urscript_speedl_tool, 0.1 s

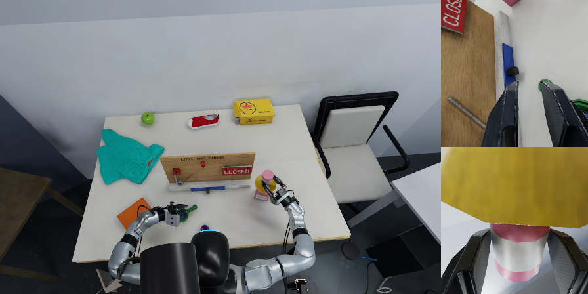R 199 977 469, -59 -13 80, -80 2 -59, 47. L -160 1052 365, 80 46 39, -5 70 -71, 19. Camera 1177, -1 84 55, 100 1 0

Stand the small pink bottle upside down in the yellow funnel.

speedl(in_tool([0.024, -0.003, -0.011, 0.01, 0.01, 0.11]), a=5) # right
rq_move(146) # right
speedl(in_tool([0.000, 0.000, 0.000, 0.00, 0.00, 0.00]), a=5) # left
rq_move(191) # left
